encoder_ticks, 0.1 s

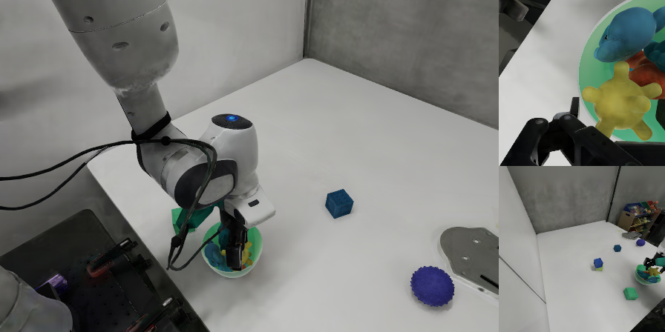R joints 0 28 -11 -146 -6 167 49, 398 -96 95, -11 -9 -99, 78 61 -14, 76. Camera 174 -404 728, 48 55 -68, 73 -68 -4
2050,2366,1927,388,1980,3949,2609,76

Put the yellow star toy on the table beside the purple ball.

2054,2360,1925,379,1979,3951,2612,60
